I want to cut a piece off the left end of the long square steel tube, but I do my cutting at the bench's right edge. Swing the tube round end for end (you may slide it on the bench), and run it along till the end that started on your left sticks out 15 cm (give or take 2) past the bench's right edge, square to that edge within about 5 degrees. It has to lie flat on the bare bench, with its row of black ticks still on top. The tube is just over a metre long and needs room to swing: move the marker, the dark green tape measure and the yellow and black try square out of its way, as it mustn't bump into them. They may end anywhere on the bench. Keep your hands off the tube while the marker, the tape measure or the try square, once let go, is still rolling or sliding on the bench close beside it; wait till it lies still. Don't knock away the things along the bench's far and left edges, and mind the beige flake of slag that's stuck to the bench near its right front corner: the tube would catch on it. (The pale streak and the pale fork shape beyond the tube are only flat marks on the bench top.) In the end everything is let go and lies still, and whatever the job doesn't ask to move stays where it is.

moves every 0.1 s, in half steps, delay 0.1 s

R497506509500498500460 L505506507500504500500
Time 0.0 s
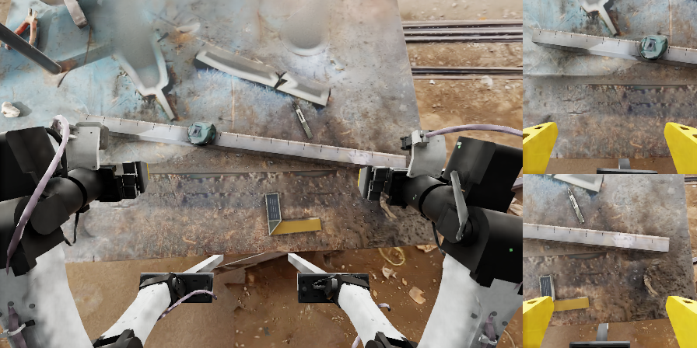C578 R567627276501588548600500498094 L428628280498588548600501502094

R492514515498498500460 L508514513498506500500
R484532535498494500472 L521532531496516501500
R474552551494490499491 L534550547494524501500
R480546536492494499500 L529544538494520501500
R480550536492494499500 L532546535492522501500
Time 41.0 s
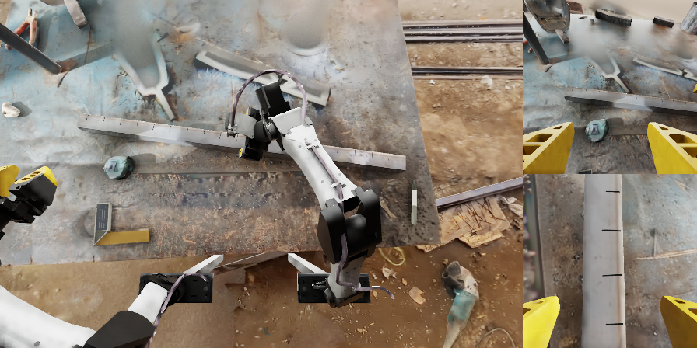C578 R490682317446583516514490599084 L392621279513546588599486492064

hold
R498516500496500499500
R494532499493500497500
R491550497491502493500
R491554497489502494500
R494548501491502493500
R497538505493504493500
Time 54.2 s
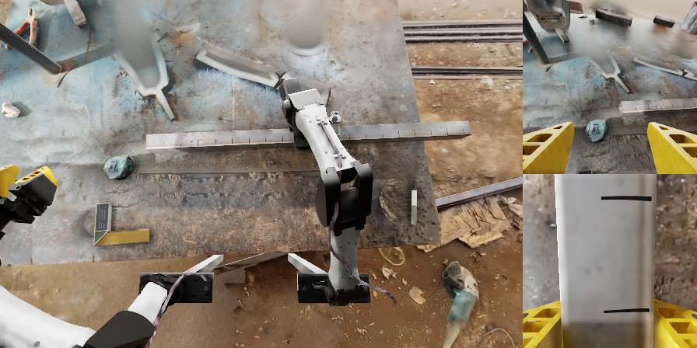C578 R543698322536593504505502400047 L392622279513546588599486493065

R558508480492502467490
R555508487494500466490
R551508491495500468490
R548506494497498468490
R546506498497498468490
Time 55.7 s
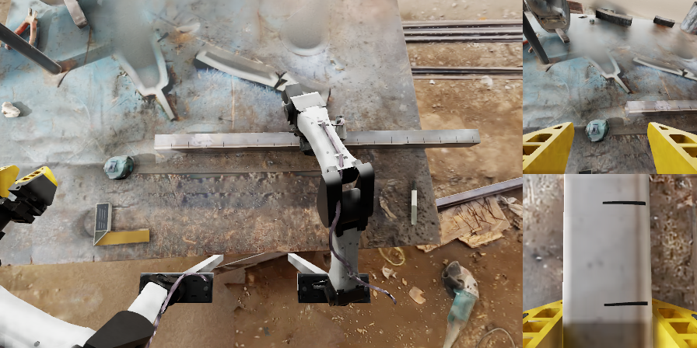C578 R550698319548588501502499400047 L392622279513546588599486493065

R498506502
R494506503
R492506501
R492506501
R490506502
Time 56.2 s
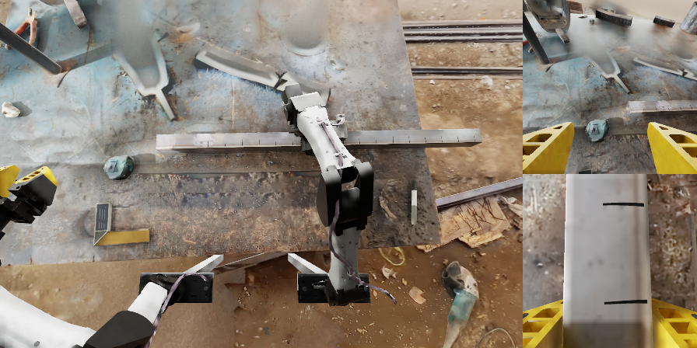C578 R551698319550586501502499400047 L392622279513546588599486493065

R490506502
R490506502499498506490
R490506500499498506490
R490504500499498506490
R491504497497498507538
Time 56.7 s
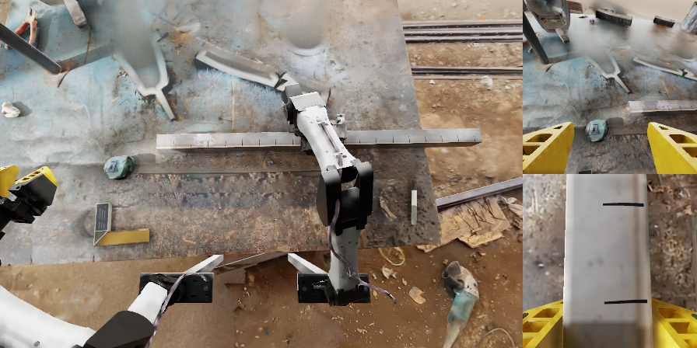C578 R551698319551586501503499400047 L392622279513546588599486493065

R491504497497498507538
R489504498497498507531
R481504495498500512500
R477490496502502514500
R475478496504502513500
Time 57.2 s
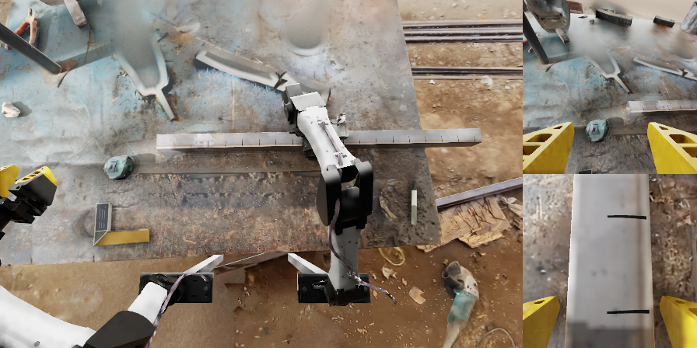C578 R552698319553585501504498400084 L392622279513546588599486493065

R471442497512502512500
R465404500520502511500
R464370502528502511500
R457348507537502512500
R459368507534502510500
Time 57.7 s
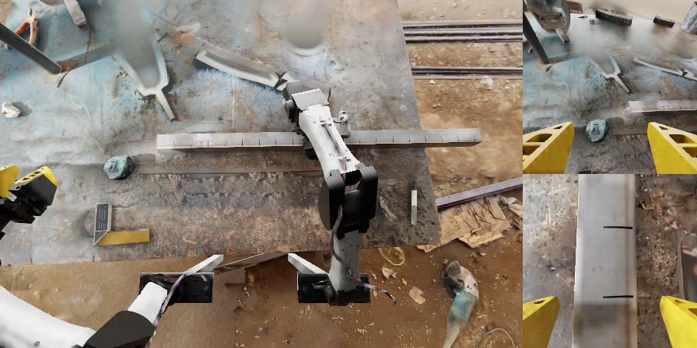C578 R551689319552585504504502400084 L392622279513546588599486493065

R466398502528502509500
R477438498517504507500
R481458495511504506500
R481462497511502506500
R481466497512502508500
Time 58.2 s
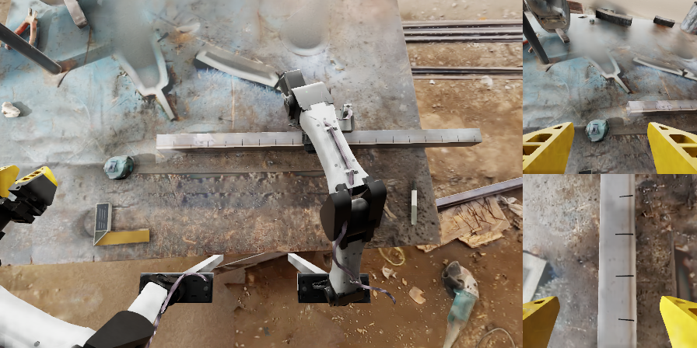C578 R549678320551585512504512401084 L392622279513546588599486493065

R481468495509502507500
R481468495509502507500
R483470497509500507500
R488474498507500507500
R494486499503500506500
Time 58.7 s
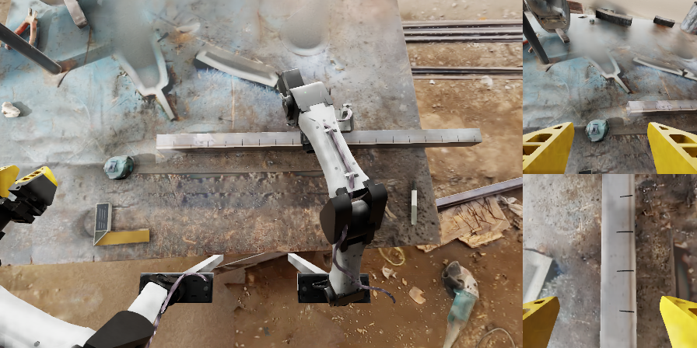C578 R547674320550585516504516401084 L392622279513546588599486493065

R496500499
R498508498
R498508498
R500506498
R500506498
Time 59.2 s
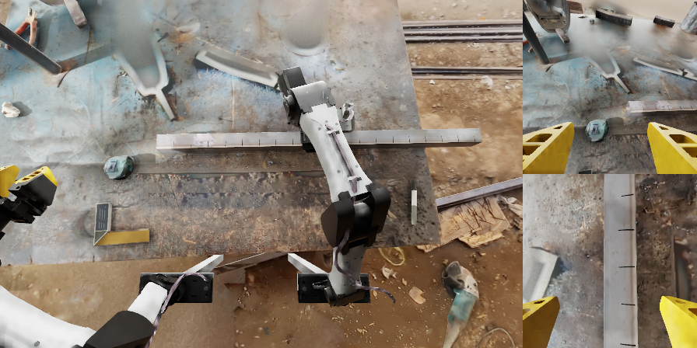C578 R546673320548586516503517401084 L392622279513546588599486493065

R502506500
R502504500
R502504500
R502504500
R500504500
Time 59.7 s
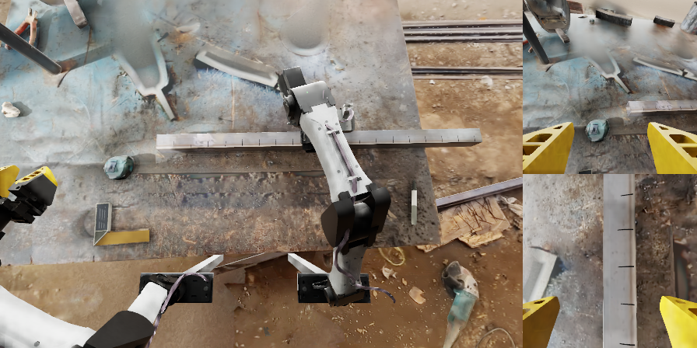C578 R546673320548586516503516401084 L392622279513546588599486493065

R500504500
R502504500
R500504500
R500504500
R500504500
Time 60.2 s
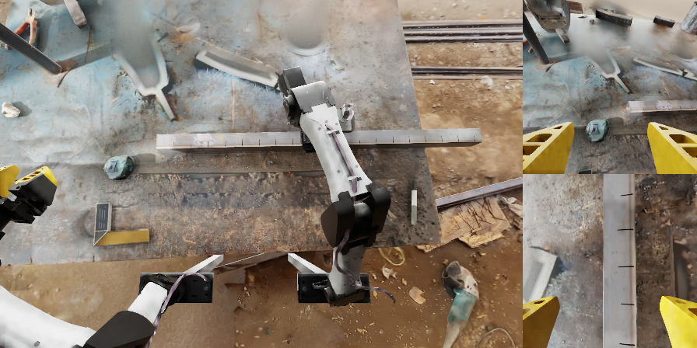C578 R546673320548586516503516401084 L392622279513546588599486493065

R500504500
R500504500
R500504500
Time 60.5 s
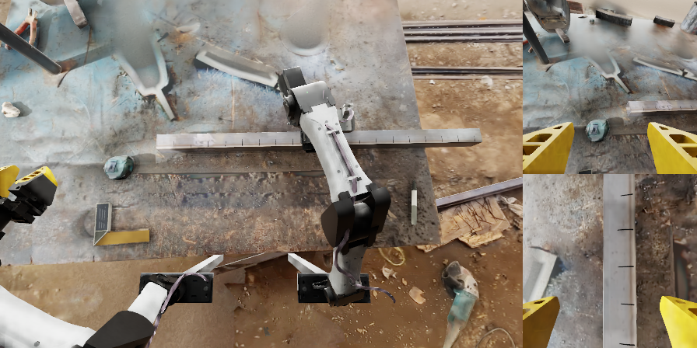C578 R546673320548586516503516401084 L392622279513546588599486493065

done
